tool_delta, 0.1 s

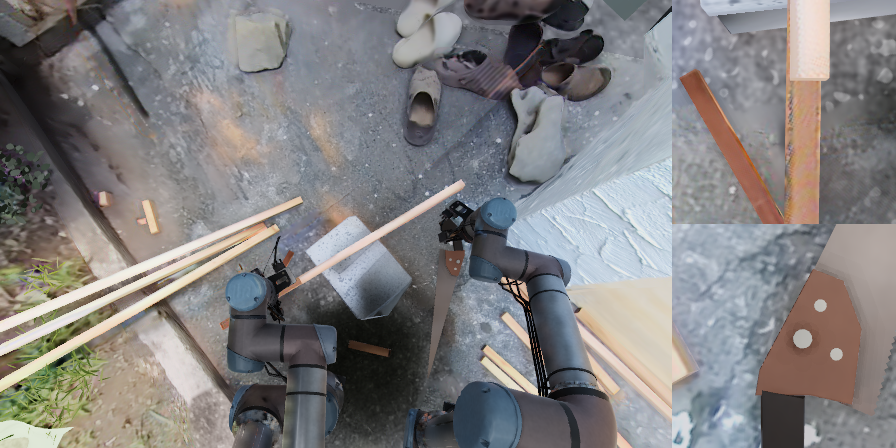R 379 1175 195, 0 100 -2, -99 -1 -13, 87. L -179 1076 20, 0 100 -1, 51 -1 -86, 55. Camera 1242, 0 98 20, 100 0 0

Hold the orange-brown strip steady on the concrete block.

R500500500500500500501 L501500513500500500499
